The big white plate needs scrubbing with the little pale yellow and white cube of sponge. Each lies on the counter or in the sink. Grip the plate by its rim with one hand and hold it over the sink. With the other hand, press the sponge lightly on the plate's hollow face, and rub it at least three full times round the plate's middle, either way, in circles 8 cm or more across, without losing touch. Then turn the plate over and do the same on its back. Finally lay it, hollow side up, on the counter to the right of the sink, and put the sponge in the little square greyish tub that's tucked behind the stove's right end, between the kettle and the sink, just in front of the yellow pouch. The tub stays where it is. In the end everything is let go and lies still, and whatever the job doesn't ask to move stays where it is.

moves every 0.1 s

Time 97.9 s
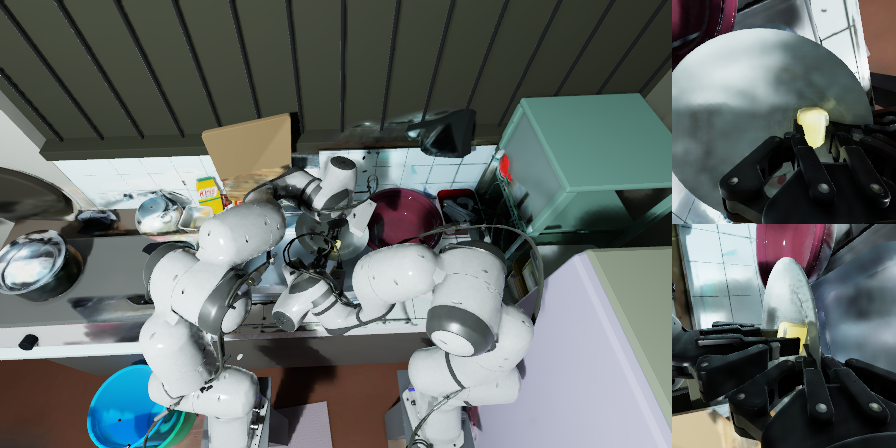C557 R491760393531548582485588455005e555649310 L497758400492599487461485409028e434652317

R496500502 L553515511496500497490
R492500501498499503495 L553517521496500497490
R491500500498499503495 L550518529495500497490
R490500500498499503495 L542517527495500498490
R490500500498499502495 L531518536495500498490
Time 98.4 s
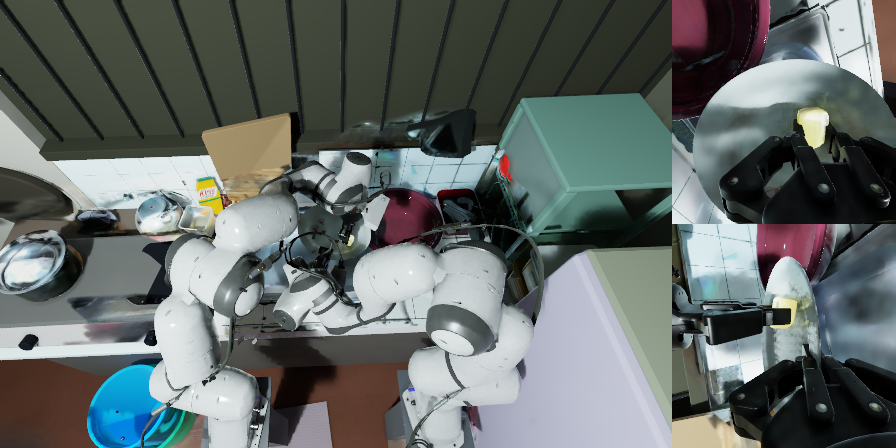C557 R492760394531548582484588455005e556649310 L508760407493599487461486409028e439658327

R490500500498498502495 L522518544496500498490
R490500500498498502495 L516517541496500498490
R490500499498498502495 L505517543497501499490
R491500499 L495516545497502499490
R493500500 L492514539497502499490
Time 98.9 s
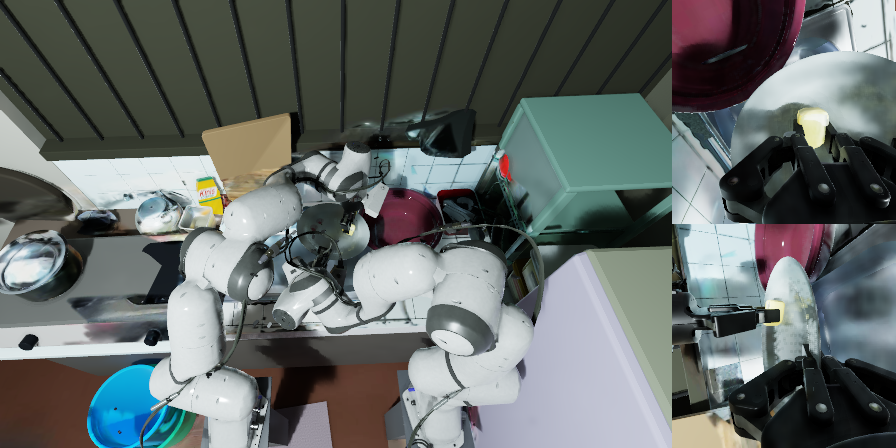C557 R491760394530549582483587454005e556649310 L508763419494599486463485408028e441665335

R494500500 L481512535497502499490
R495500500 L472511531497503499490
R496500500 L471510526497503499490
R498499500 L464507517497503500490
L459505509497503500490
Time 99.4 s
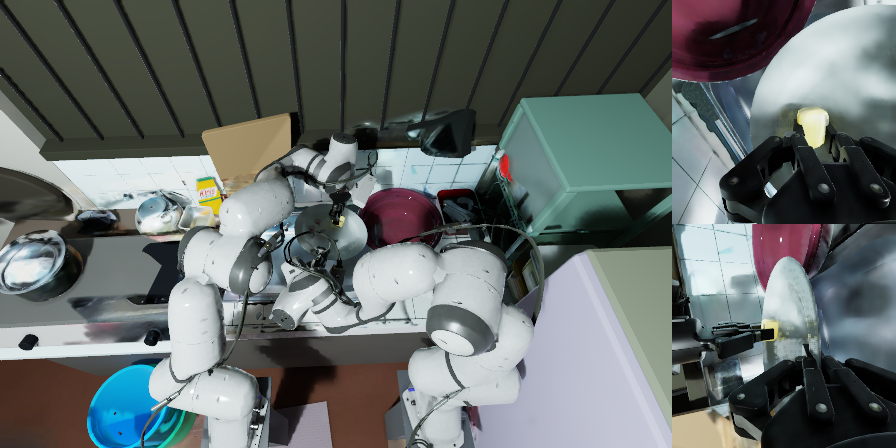C557 R489760394529550582483587453005e556649310 L499763428495599487463486408028e439667338

L463505503497503500490
L460502489497503500490
R503499502 L458499477497503500490
R503499502 L464499474497503499490
R505499503 L469498463497502499490
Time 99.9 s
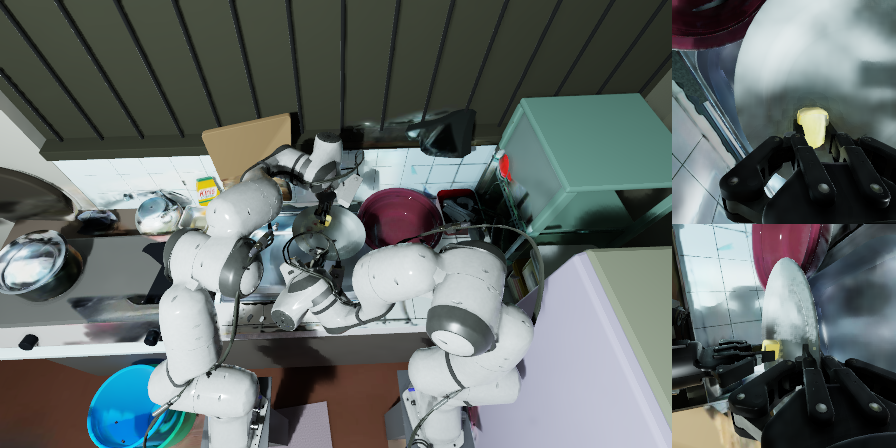C557 R488760393528550582484587453005e556649310 L487762426494599486463485408028e434662334

R505499503 L474497455497502499490
R505499503 L482498457497502499490
R505499503 L493498450497502498490
R505500503 L503499446497502498490
R504500502 L507500452496502498490
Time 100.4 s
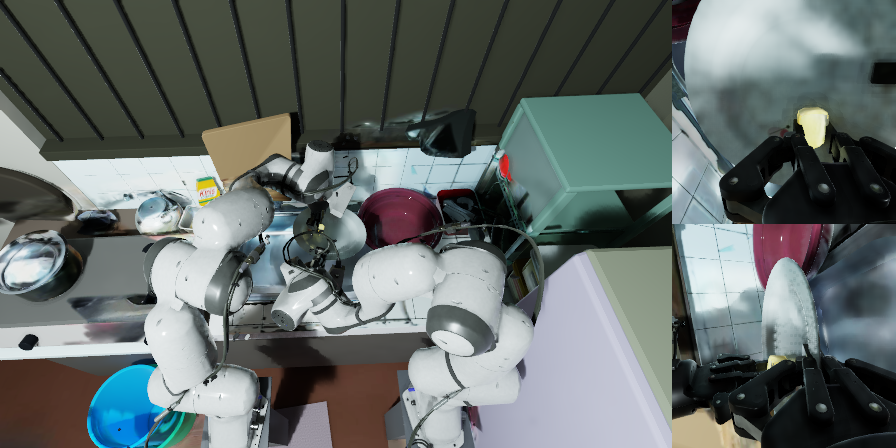C557 R489760393529550582484587453005e556649310 L482759414493599487463485408028e432655323

R503500502 L518502452496502498490
R501500502 L528503453496502498490
L531505459497501498490
L540507465497500498490
R497500500 L548509471497500497490
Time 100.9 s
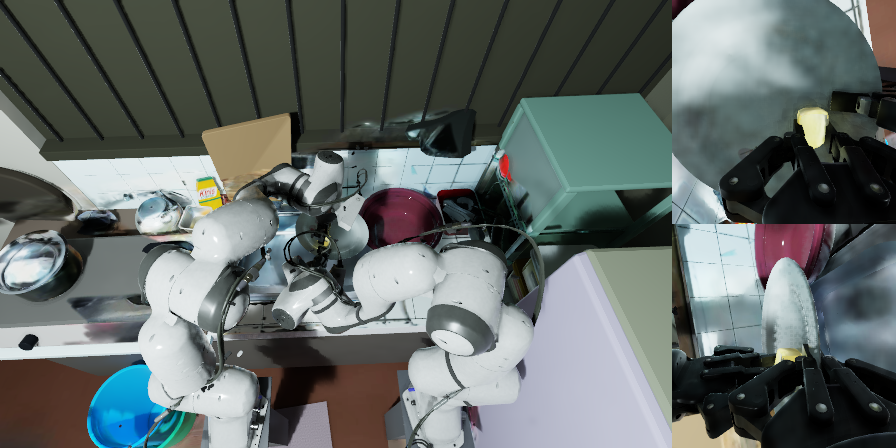C557 R491760394530549582484587454005e556649310 L488757403492599487461485409028e433652316

R496500500 L546509477496500497490
R495500499 L551512487496500497490
R494500499 L555514496496500497490
R494501499 L551514501495500497490
R493501499 L551516513495500497490
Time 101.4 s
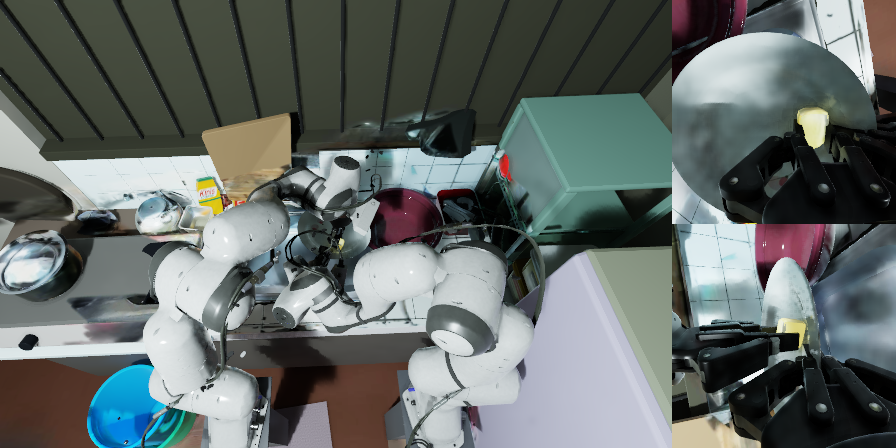C557 R492760394532549581483587454005e556648310 L500759401493599488461486409028e436653319

R490500498 L553518522495500497490
R488499498500497502495 L547517522495500498490
R488499497500497502495 L538518531495500499490
R488499497500497502495 L529518540495500499490
R488500497500497502495 L523517539496500499490
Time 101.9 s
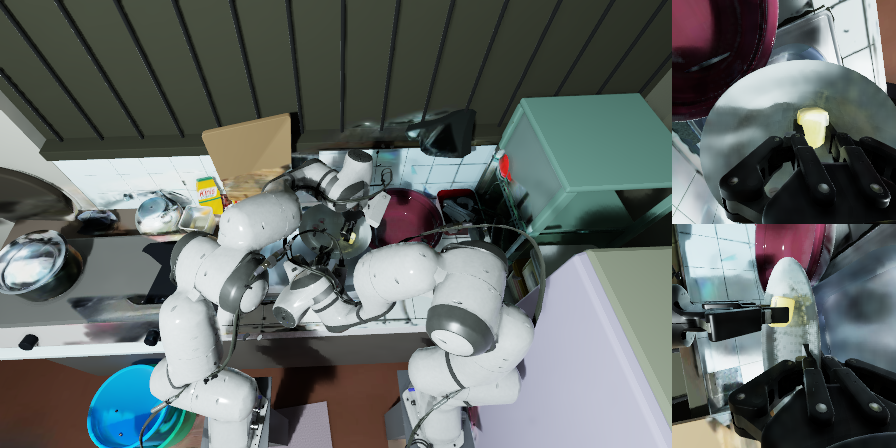C557 R492760395532549581483587454005e556648310 L509761410494599487462485409028e440660329

R488500497500497502495 L511517543497500499490
R489501497500497501495 L501516546497501499490
R490500497 L497515540497502499490
R491501497 L486513538497502499490
R492501496 L477513535497503499490
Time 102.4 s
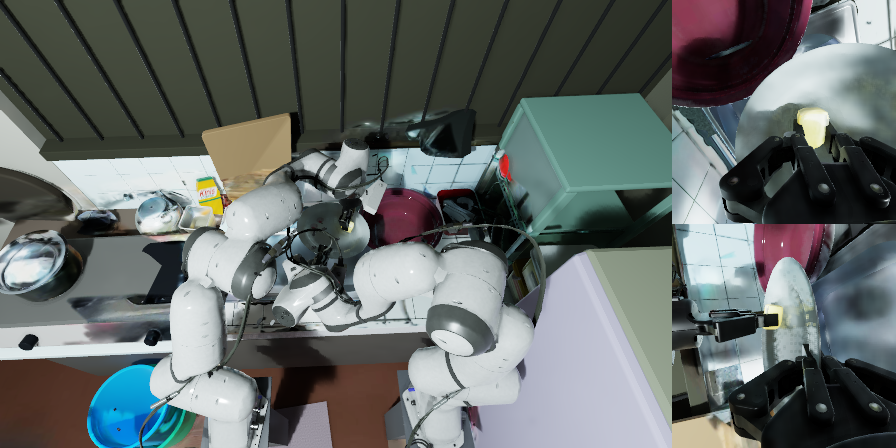C557 R491760395531550581482587454005e556648310 L507763422495599486463485408028e441666336

R493501496 L475512530497503499490
R494501496 L466509522497503500490
R496501497 L460507515497503500490
R497501497 L463507509496503500490
L459504497496503500490
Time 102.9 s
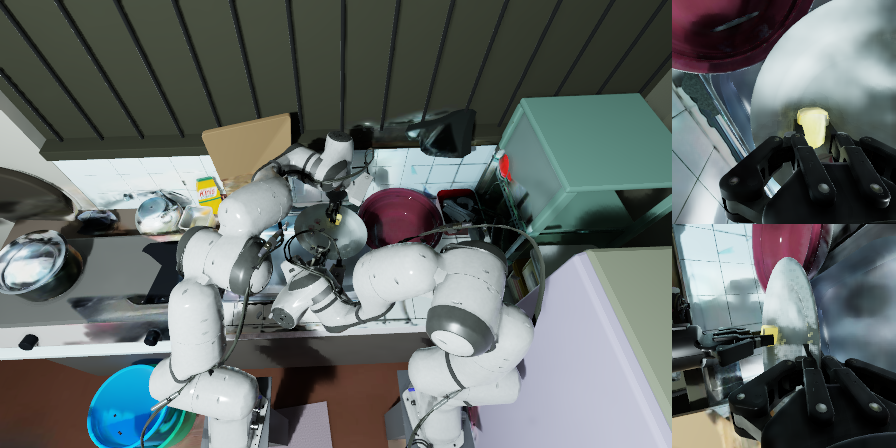C557 R489760394529550582483587453005e556648310 L496763429495599487463486408028e438667338

L456502484496503500490
R502501500 L461501479497503500490
R504501502 L466499469497502500490
R506501503 L471499463497502499490
R507501503 L476499460497502499490
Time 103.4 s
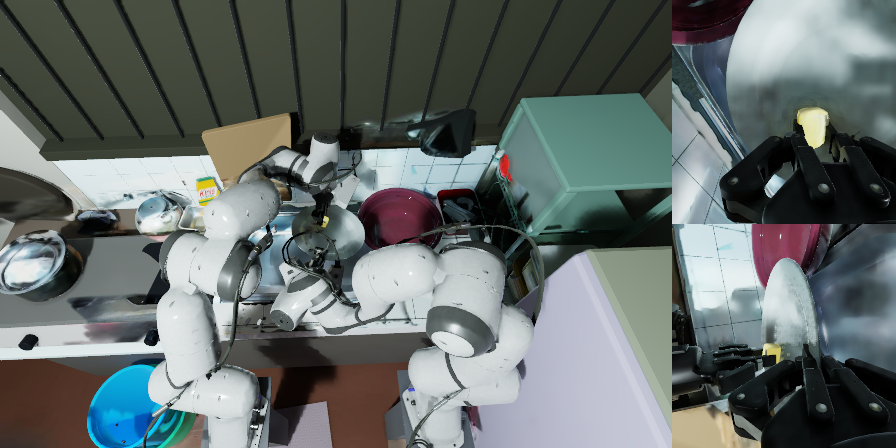C557 R488760393528550582483587453005e555648310 L485761424494599487463485408028e434661332

R507501503 L483501466497502499490
R507501503 L491502467496502498490
R507501503 L498504469496502498490
R506501503 L501504471496502497490
R505501503 L503505473496502498490
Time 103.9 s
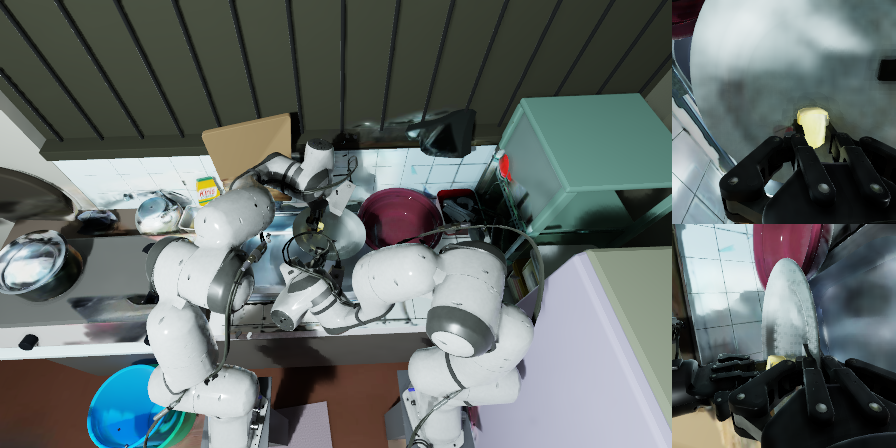C557 R489760393529550582484587453005e555648310 L481759417493599487463485408028e432656324

R504501503 L504505474496503498490
R503501503 L505505475496503498490
R502501503 L506505476496502497490
R502501503 L507505476496502497490
R501501503 L507505477496502497490
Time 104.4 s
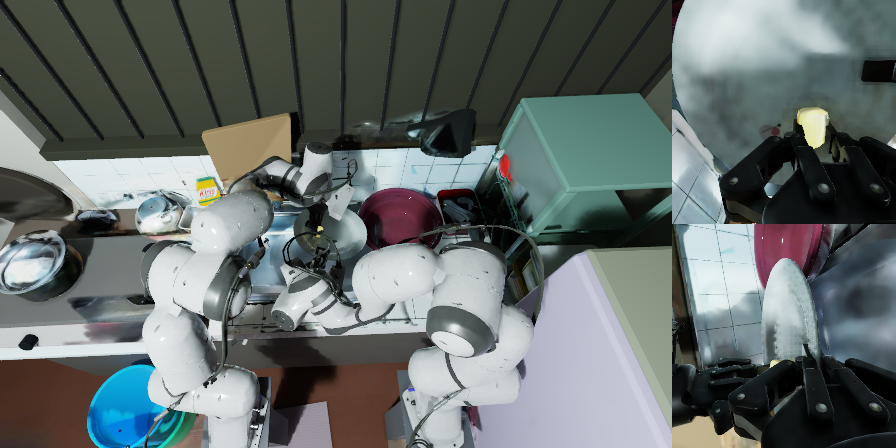C557 R490760393529549582484587453005e555649310 L481758413493599487463486408028e432654321

R500501503 L507506480496502498490
R500501503 L508506483496502498490
R500501503 L508507485496502497490
R500501502 L508507487496502497490
R500501502 L508507487496502497490
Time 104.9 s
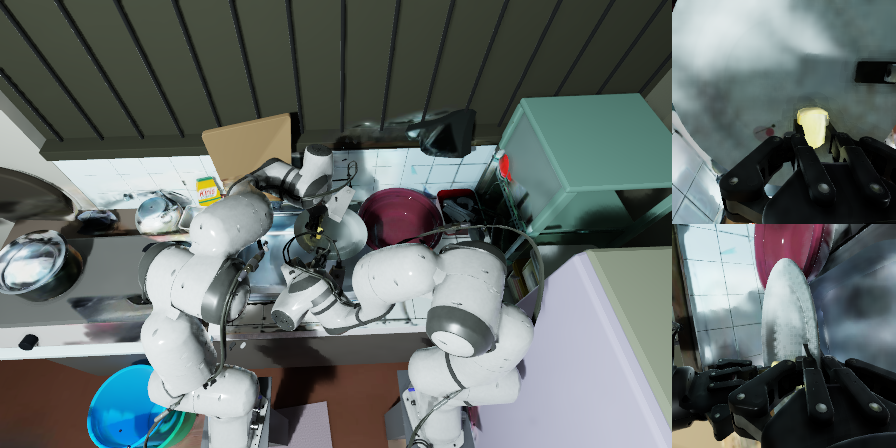C557 R490760393530549582484587454005e555648310 L481758412493599487463486408028e432653319

R499501502 L508507487496502498490
R499501503 L508507487496502498490
R499501503 L508507487495502498490
R499501503 L508502489495502498490
R499501503 L509496491495502498490
R499501502 L509482495496502498490
R499501502 L510469499496502498490
R499499500496499502495 L503456506497502497490
R499498496492497502495 L497448513499503496490
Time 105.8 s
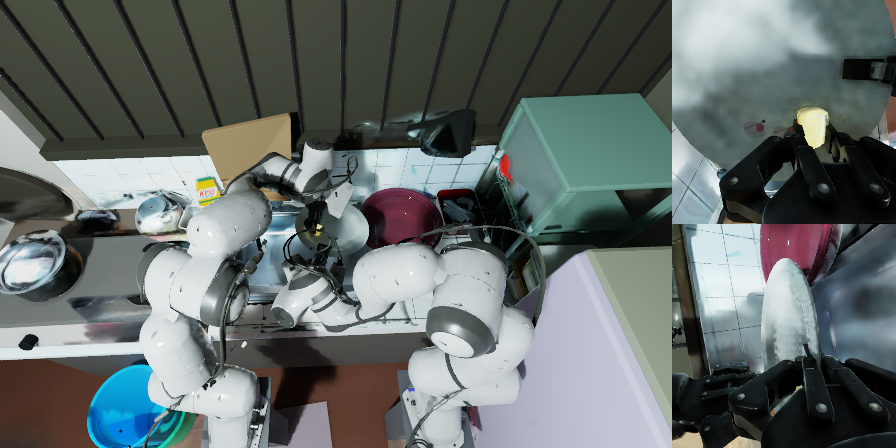C557 R491758396531548582483588455005e555648307 L480751412492599487463485408028e431652318

R501492491483494501495 L482449519501503495490
R503483487477491500495 L468454522503503494490
R506472486475488499495 L457462523504503493490
R505469489483488500495 L469474515502503494490
R504467487481487501495 L467478514504503494490
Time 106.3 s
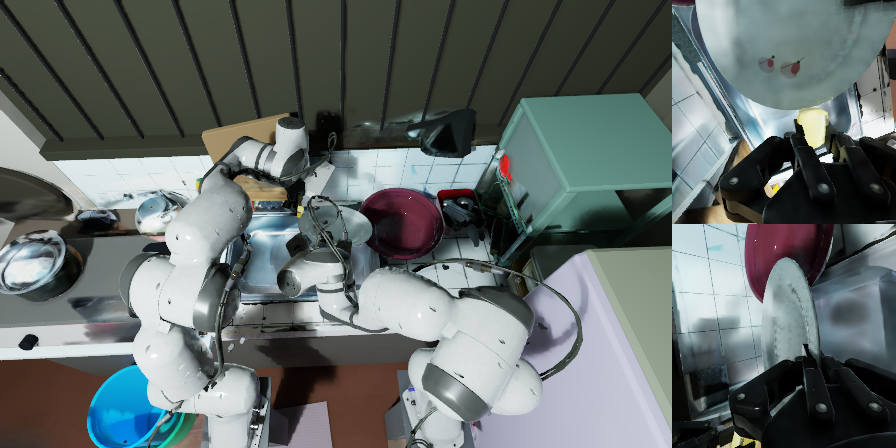C557 R495749396528567568489573433005e554646285 L464738421495600494463492407028e427650313

R500480486484488502495 L485486507502503495490
R500486485478482498495 L483487508503503494490
R501490487474475494495 L479485510504503494490
R499497489472465486495 L480486511504503494490
R498501491474457479495 L483487509504503495490
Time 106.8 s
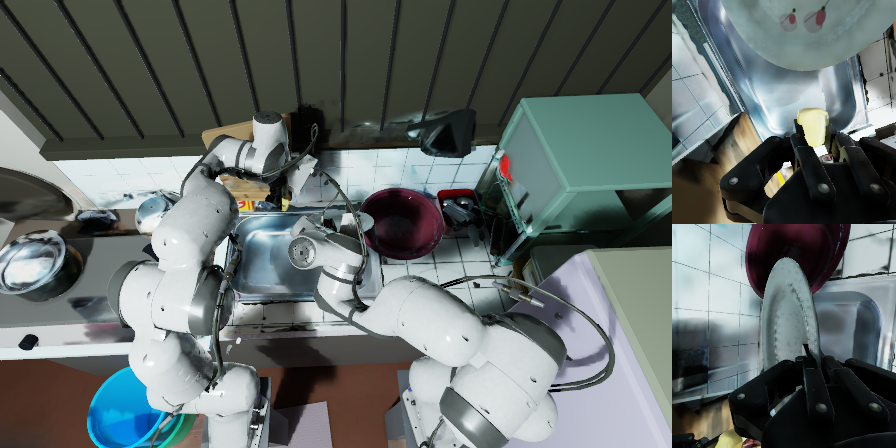C557 R498738394521580557516554418005e561646275 L452733424497600498463497407028e425648310

R494507492477449472495 L495491505503503495490
R490513492479444469495 L505494502502504496490
R489516492479441467495 L510496500501504496490
R489518494480440467495 L511497500500504496490
R489519496480440466495 L512497501500503496490
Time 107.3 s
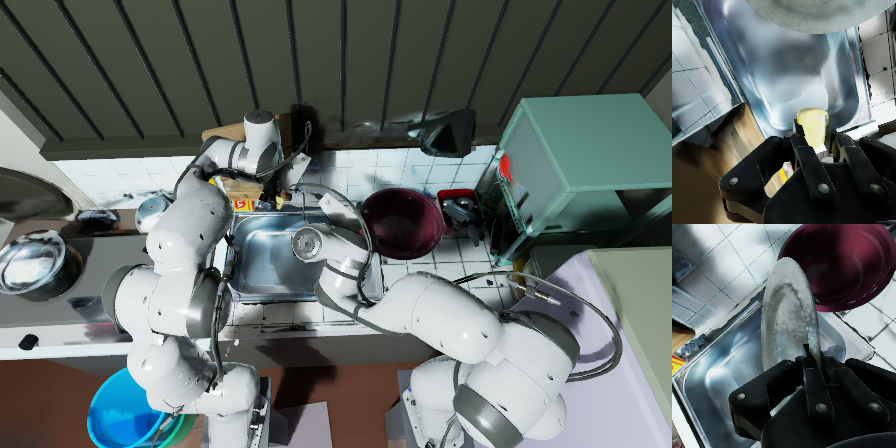C557 R499736392519582553582517445005e566646276 L449732425498600500463499407028e424648308

R490520498481440465495 L511497501500503497490
R489521498482441465495 L511497501500503497490
R488521498482442465495 L511497501500503497490
R486521498486450464495 L511497502500503497490
R484521499491457464495 L511497502500503497490
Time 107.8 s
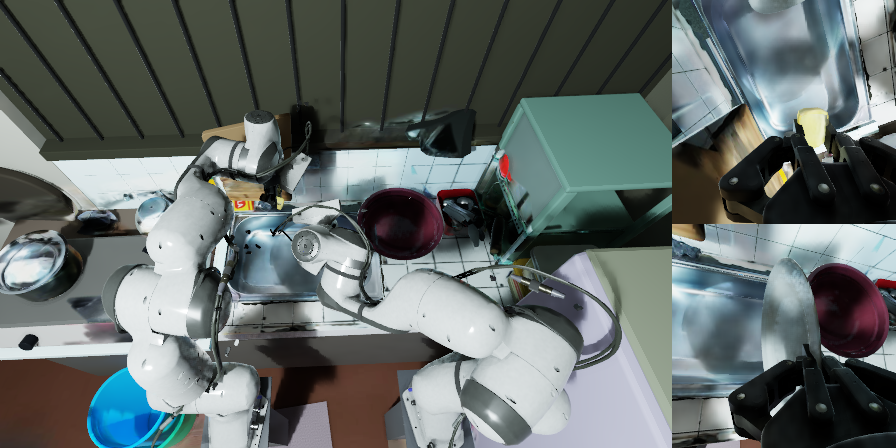C557 R500735391522580555594468509005e568645278 L450732425498600500463499407028e425648308

R479520499498468465495 L516496502499503497490
R475521497504476465495 L521495502498503498490
R472521496508482466495 L536494503496502499490
R469522496511485467495 L549492504494502500490
R469523496513487469495 L565493507491501501490
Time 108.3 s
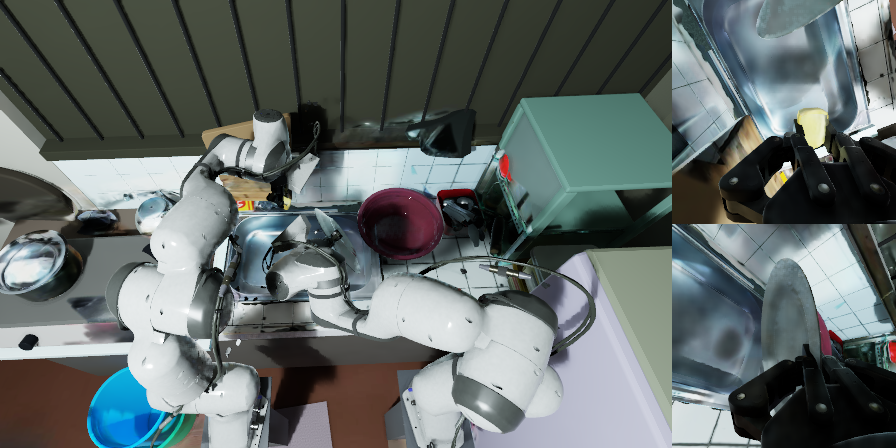C557 R497733391539556574565427521005e562645284 L458731423498600498461498408028e426649310

R468525497513488469495 L575495510489500502490
R470532498513488469495 L579501514487500503490
R471538499512489469495 L579506517487500504490
R474550501512489469495 L577515520487499504490
R473559502512488468495 L578521519486499504490
